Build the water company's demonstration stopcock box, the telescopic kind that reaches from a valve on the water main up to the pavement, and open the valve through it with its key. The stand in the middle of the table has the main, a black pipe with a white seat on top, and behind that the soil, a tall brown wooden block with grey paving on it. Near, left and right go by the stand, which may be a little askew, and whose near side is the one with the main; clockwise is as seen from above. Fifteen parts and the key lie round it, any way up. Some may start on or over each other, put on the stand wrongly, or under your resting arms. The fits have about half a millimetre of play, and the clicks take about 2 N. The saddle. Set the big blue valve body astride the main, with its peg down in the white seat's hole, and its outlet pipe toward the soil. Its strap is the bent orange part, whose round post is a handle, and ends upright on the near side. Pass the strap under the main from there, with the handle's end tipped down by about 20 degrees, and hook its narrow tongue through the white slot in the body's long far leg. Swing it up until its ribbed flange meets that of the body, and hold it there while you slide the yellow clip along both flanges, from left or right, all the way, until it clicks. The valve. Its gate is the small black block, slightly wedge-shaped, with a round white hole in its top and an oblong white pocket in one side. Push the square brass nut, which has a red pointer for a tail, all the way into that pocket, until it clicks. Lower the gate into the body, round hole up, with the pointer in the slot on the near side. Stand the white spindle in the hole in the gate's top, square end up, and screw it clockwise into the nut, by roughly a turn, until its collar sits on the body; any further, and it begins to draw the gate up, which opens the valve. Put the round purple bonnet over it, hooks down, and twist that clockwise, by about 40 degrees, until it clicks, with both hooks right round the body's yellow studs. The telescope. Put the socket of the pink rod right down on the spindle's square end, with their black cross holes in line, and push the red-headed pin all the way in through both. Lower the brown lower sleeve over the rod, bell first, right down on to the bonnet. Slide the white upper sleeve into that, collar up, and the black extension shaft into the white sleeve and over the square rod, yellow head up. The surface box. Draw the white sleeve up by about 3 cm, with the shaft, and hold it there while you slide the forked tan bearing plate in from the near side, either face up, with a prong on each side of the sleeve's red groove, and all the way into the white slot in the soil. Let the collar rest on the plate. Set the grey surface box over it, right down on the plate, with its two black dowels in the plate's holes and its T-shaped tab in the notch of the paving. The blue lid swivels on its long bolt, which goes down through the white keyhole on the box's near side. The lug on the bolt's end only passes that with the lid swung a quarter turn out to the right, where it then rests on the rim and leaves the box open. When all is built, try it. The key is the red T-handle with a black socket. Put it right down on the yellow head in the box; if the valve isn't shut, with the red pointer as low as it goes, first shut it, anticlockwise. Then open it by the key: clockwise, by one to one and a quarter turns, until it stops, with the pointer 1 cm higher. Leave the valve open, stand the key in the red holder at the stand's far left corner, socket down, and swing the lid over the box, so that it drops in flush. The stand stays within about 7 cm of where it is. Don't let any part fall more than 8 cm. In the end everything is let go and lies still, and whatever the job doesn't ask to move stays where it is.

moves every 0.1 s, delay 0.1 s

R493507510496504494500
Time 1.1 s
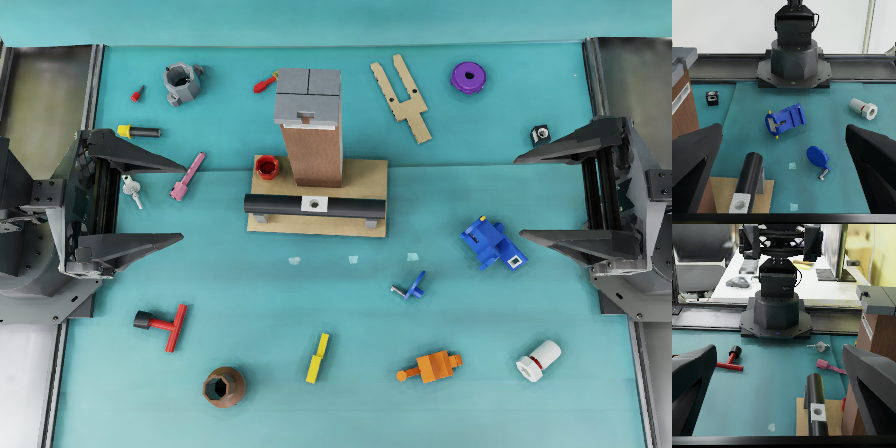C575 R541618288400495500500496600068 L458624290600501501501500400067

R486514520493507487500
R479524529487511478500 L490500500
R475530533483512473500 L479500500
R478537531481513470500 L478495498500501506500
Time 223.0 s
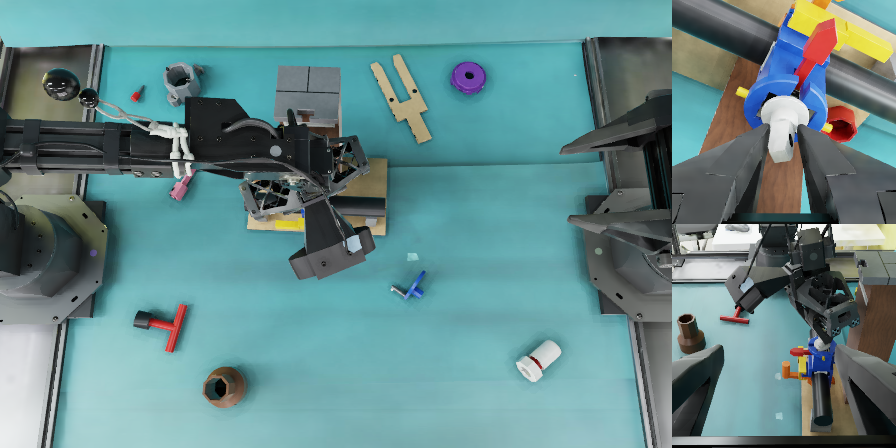C575 R549609288402518501502500600060 L489664306501598518406507467014

L500502499501554510495
L499502499501556511495
L499502500501535507514
L498502499500514503509
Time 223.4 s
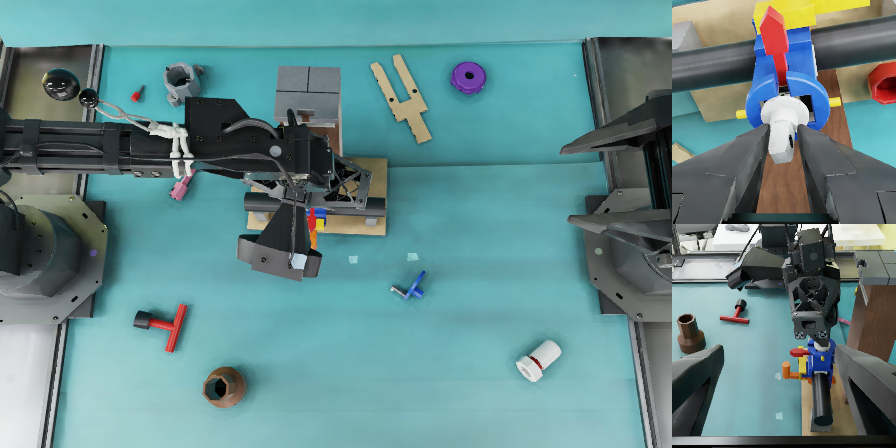C575 R549609288402518501502500600060 L489664306502598518404497528016

L498502500500503501505
L498501499
L498501499
hold
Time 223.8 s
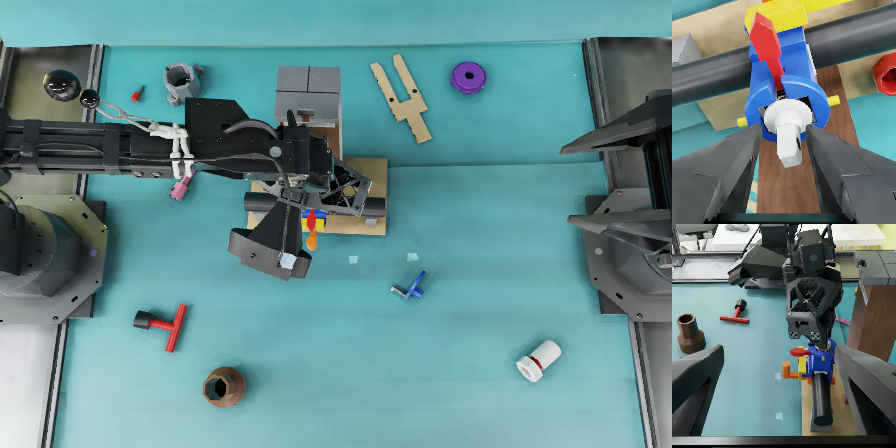C575 R549609288402518501502500600060 L489664306502598518406495534023

hold
hold
hold
hold
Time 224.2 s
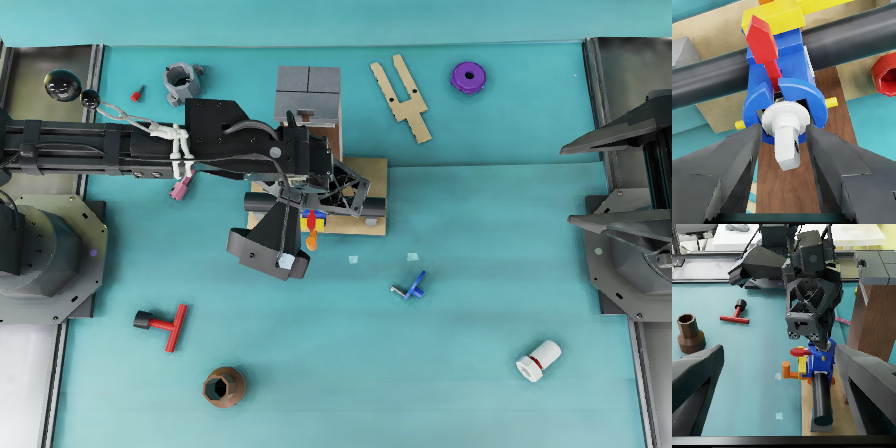C575 R549609288402518501502500600060 L489665306501598518406495535023

hold
R500509511506503496500
R499518521512507492500
R499533537518511483505 L500486497
R498544545523513475505 L500472495
R499550551523512469506 L494458482498494492500
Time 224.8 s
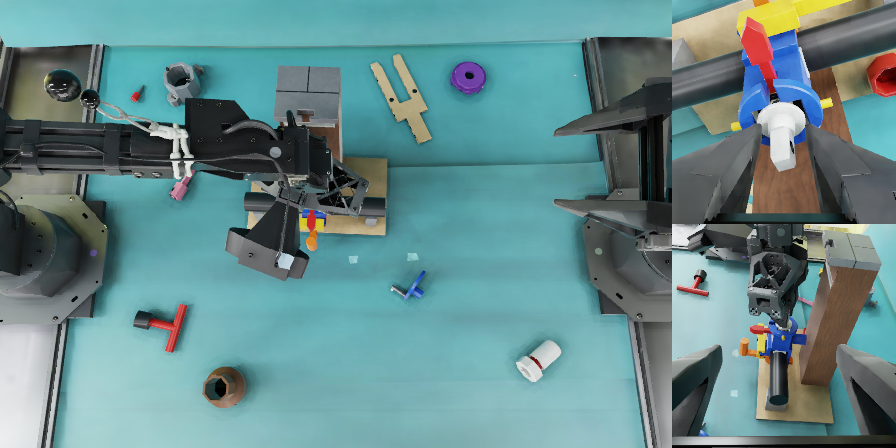C575 R549616297405528513508482598063 L488664306500598518406493534023

R500550552522510466500 L489448470497487483500
R501547554518508464500 L482450463493480475512
R501544552514505462500 L476460462489476472512
R501543552509501461500 L474465467485474470519
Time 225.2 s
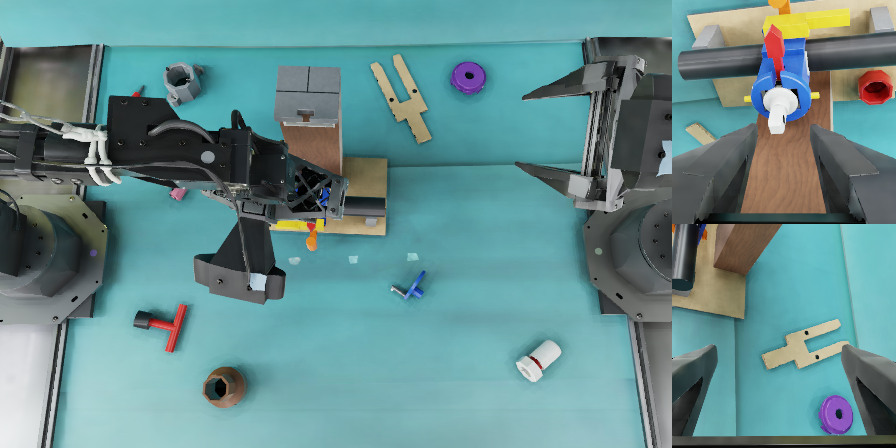C575 R549634315427559534503454588067 L483649296516598515402514517031

R502544552506499460500 L474469471483474471514
R502544554501496462500 L476471477481475472519
R502544553497493462500 L477472480479476473513
R503545554493490465500 L478473484476477474507
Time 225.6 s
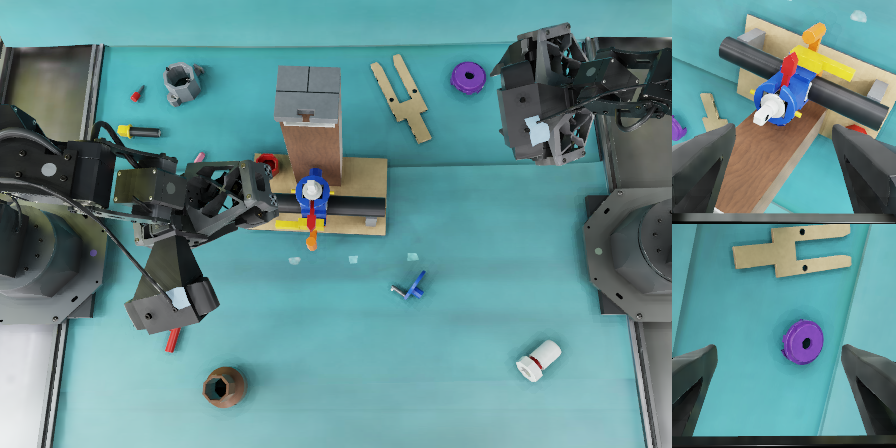C575 R549652333462585536473453584067 L473637287546589506414546479055

R503545554490488468500 L478475486474478476500
R502544554487487473500 L479476491472478477500
R503543552485485476500 L480475494471479477500
R502537546486486482500 L481476496470480478500
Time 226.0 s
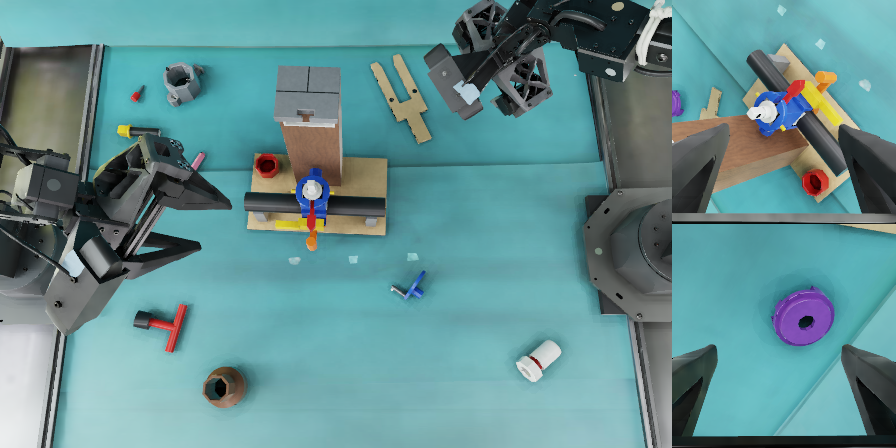C575 R550670352495598520443481580067 L464627283570571498442556441059

R502531540487487487500 L482476499469481478500
R501522527492492493500 L482477502469483479500
R502516517496496497500 L482477505468484479500
R500505506 L482479509467485480500
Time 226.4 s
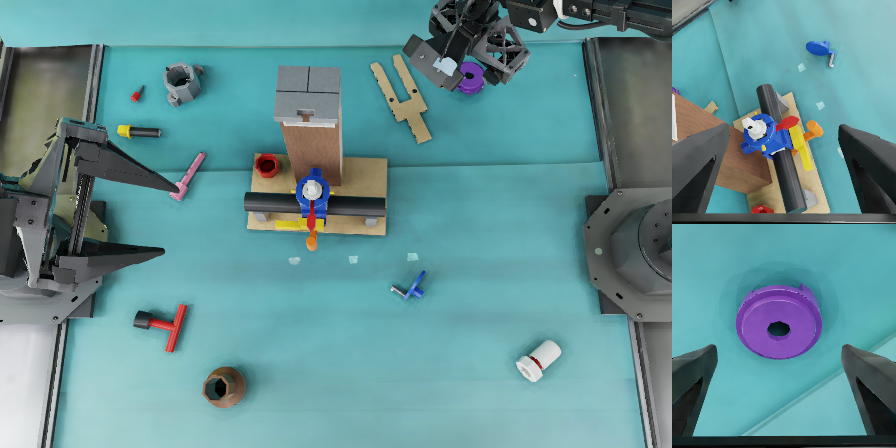C575 R551683365509599506431502572067 L456618283588546493473539412059

R500497503 L483478512467485480500
R500492501 L488482514472487483500
R500491501 L491485513479490486500
R500491501 L498494509488494493500
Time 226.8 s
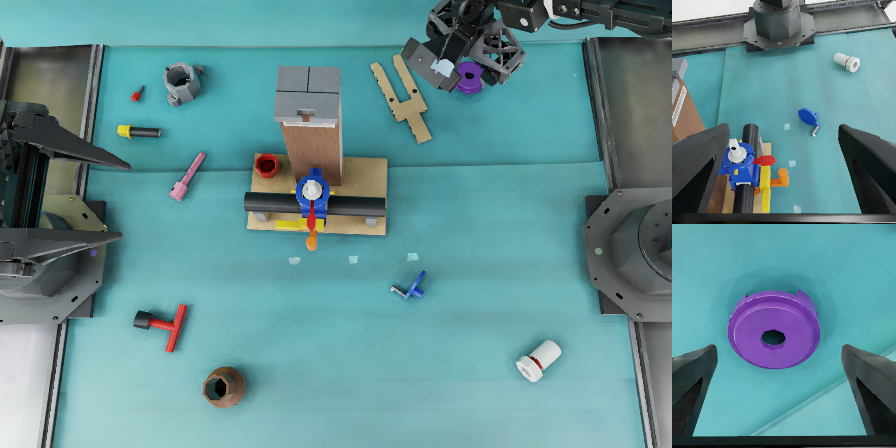C575 R551686366510599505430504571067 L449609286598521496494507400059

R500491501 L503499505495497498500
R500492501 L506503502
R500492502 L506503502
R500493501 L506504502
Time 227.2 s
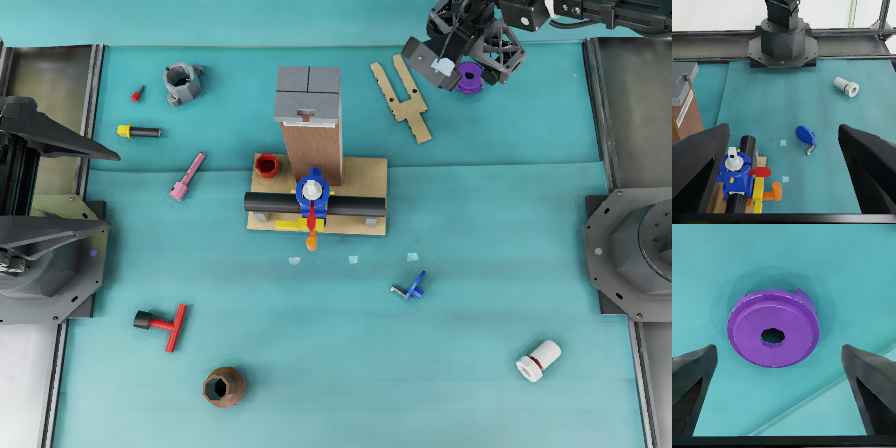C575 R551685366510599505430503571067 L447608287599516497497501400059

R499495500 L506503502
R500498500 L505504501
L504503501
L502501501
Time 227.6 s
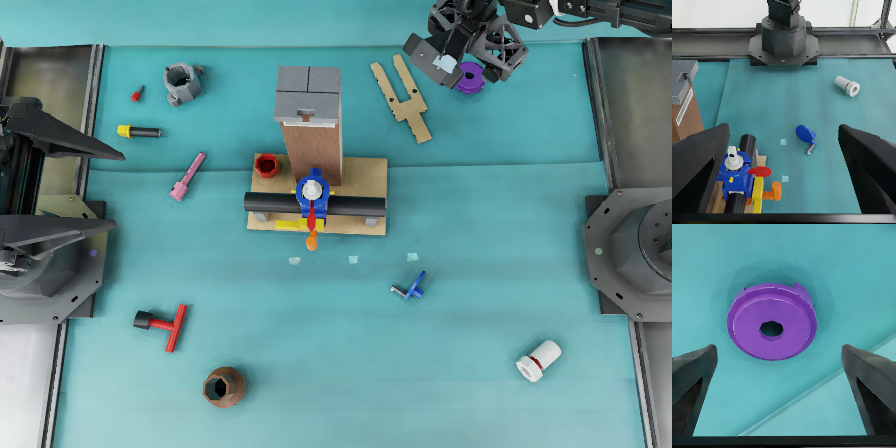C575 R551684366509599506430502571067 L448608288599516498498500400059

hold
hold
hold
hold
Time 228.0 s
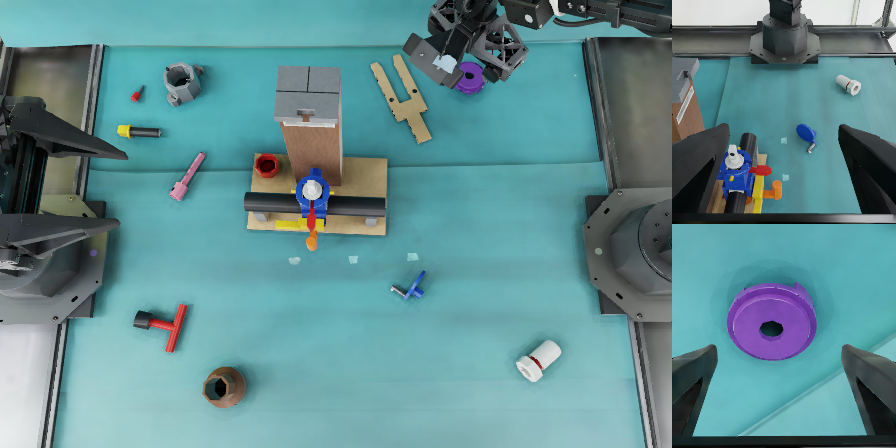C575 R551684366509599506430502571067 L449609288599517498498500400059

hold
R505504499501500500500
R509509497502501500500
R510517497
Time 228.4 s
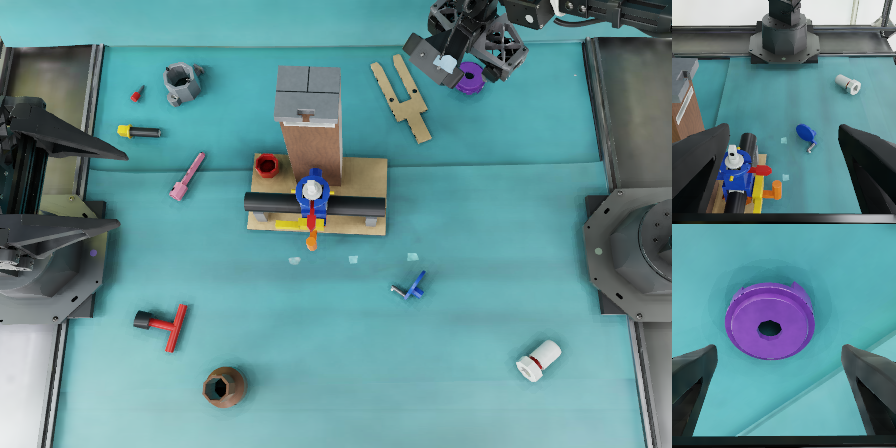C575 R551684366508599507430501571067 L449609288599517498498500400059

R508523497
R506523498
R506523497498501498500
R506520496497501497500
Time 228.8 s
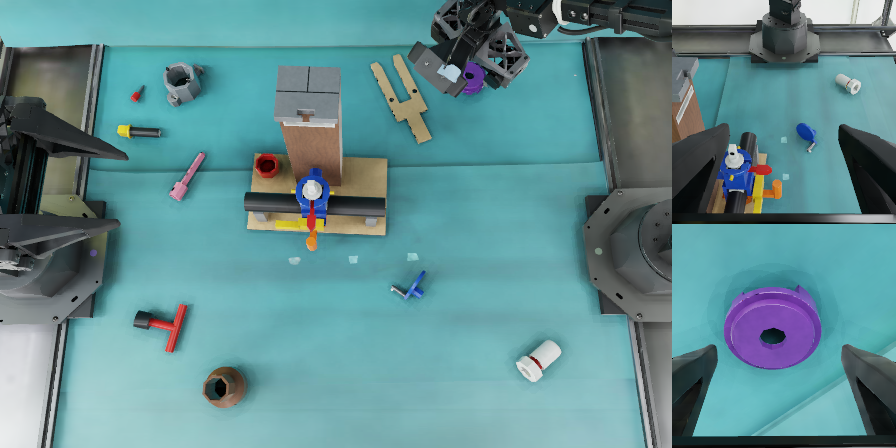C575 R552688367507599509430498571067 L449609288599517498498500400059

R506518496497501497500
R504513497
R503510498499500499500
R503508498
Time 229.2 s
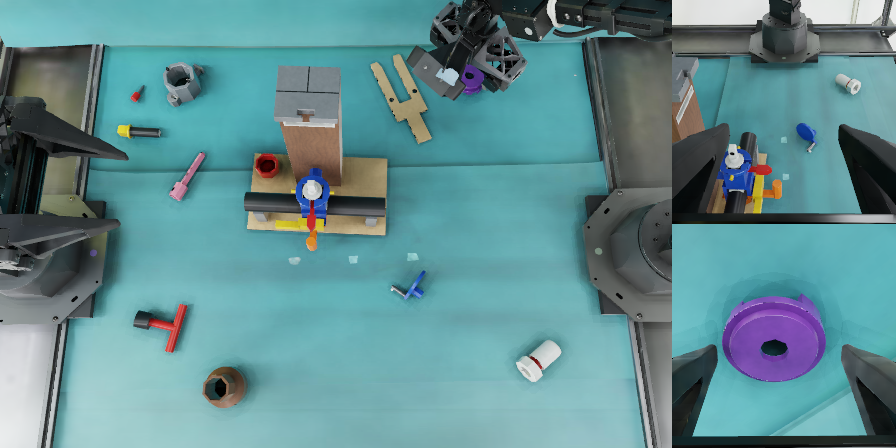C575 R552691367508599508430499571067 L449609288599517498498500400059

R503508498
R504507497
R505508497
R503508496
R504508496
R504507497
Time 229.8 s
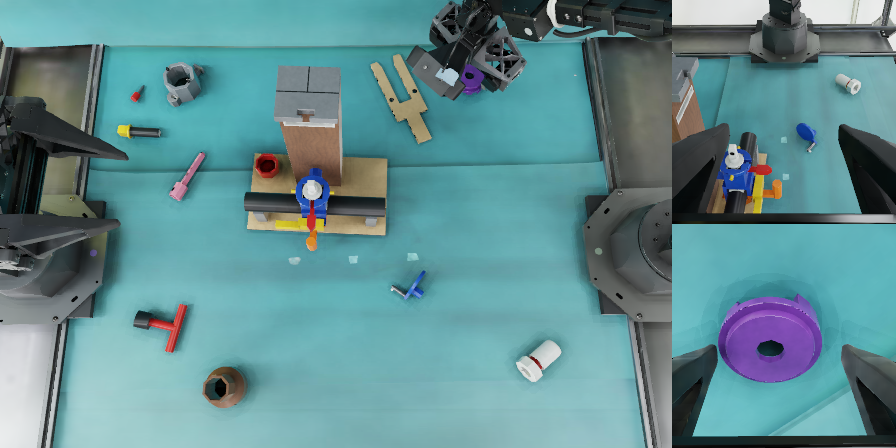C575 R552691367507599509430499571067 L449609288599517498498500400059

R503505497
R501503498
R501502499
hold
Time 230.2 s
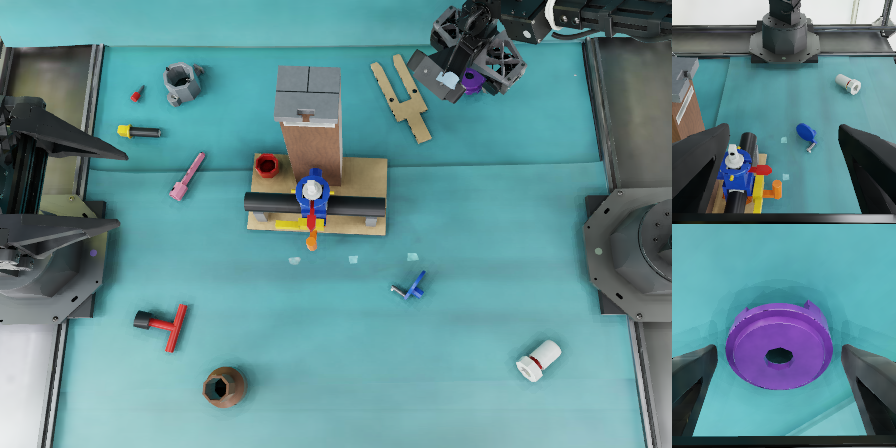C575 R553692366508599508430500571067 L449609288599517498498500400059

hold
R500500500500500500460
R500500500500500500460
R500500500500500500460
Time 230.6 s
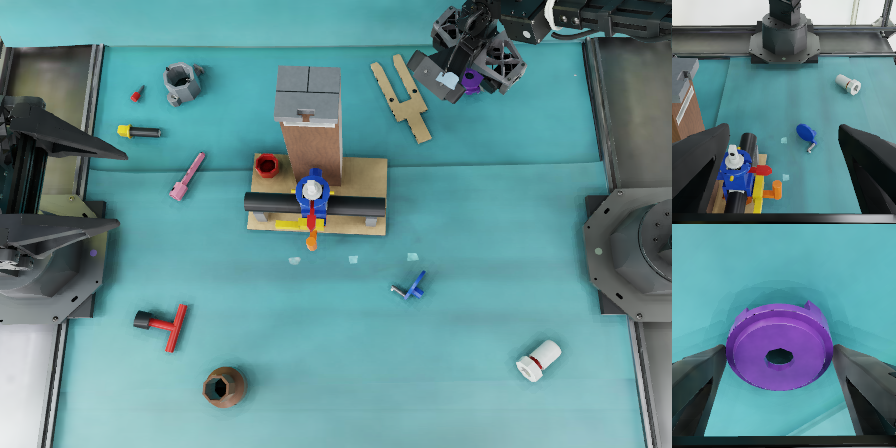C575 R553693366508599508430501571057 L449609288599517498498500400059

R500500500500500500460
R500500500500500500460
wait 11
R499489496500499500490
R499477492500497500490
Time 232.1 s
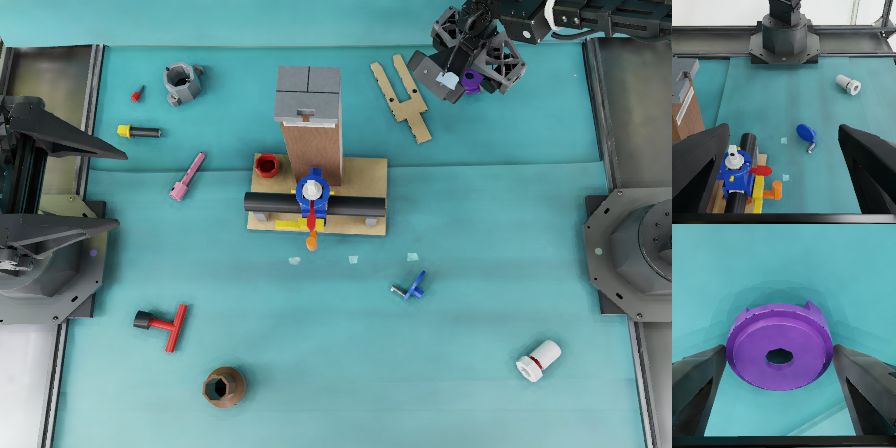C575 R553693366509599507430501571057 L449609288599517498498500400059

R490470470500484500490
R481468451501473501490
R469468437501464501490
R466468434501461501490
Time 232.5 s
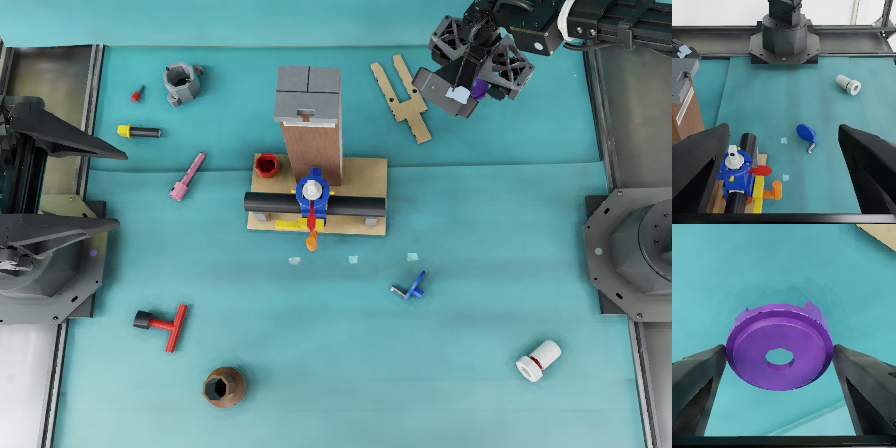C575 R550685356508599509417501556057 L449609288599517498498500400059

R464467436502460501490
R462468439501459501490
R457467444501459501490
R451465448501460502490
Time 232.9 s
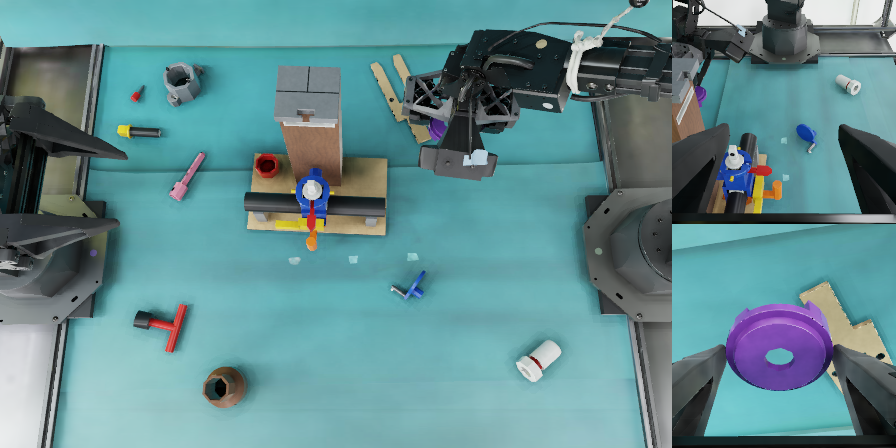C575 R537675334503599512400502509057 L449609288599517498498500400059

R445463453501468502490
R441461458501476502490
R438464463501486501490
R436466467500492501490
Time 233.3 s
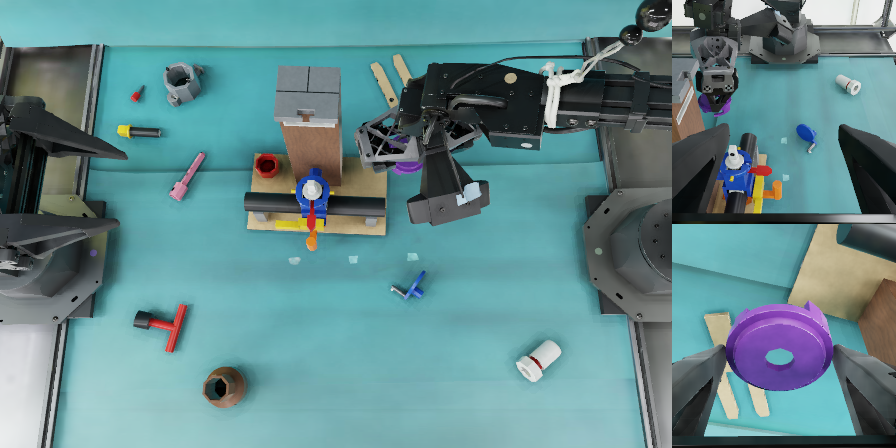C575 R519663318497599513404501473057 L449609288599517498498500400059

R435468472500497501490
R435468476
R445476483
R457483489
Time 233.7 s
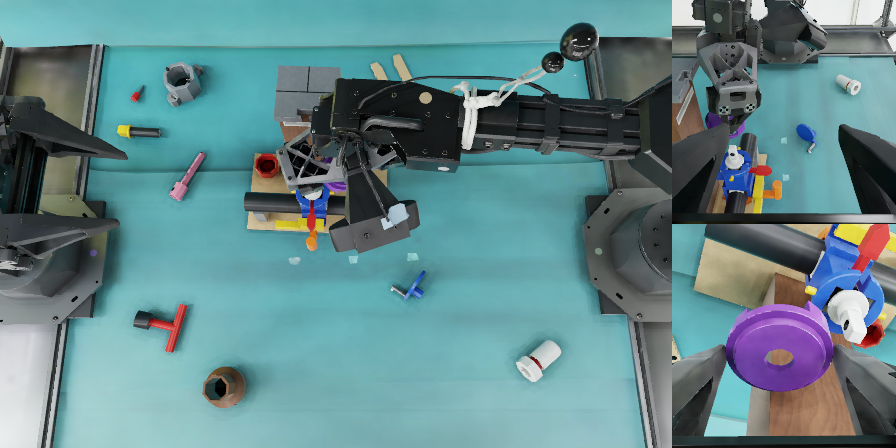C575 R497655310497599513405501469057 L449609288599517498498500400059

R475495494
R488503496
R495505497
R496505496
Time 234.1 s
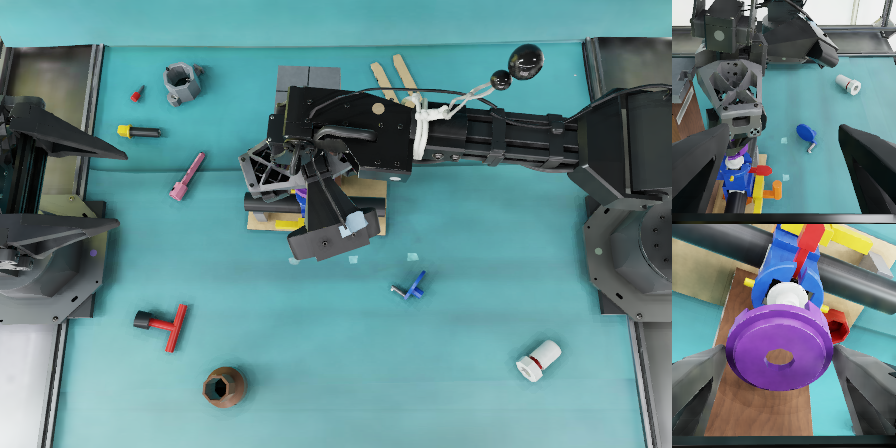C575 R489655308497599513405501469057 L449609288599517498498500400059

R498502496
R499500496
R500497496
R499497496
